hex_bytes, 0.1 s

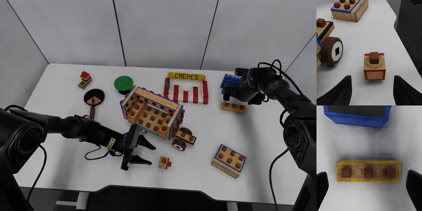R 325 630 455, 7 95 30, 98 -1 -19, 88. L -29 629 222, 84 51 -18, -24 4 -97, 46. Camera 695, 0 83 56, 100 0 0

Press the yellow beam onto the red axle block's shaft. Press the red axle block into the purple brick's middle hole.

7F38018128027F67FD1DB7EF7FD8147F48037F8854
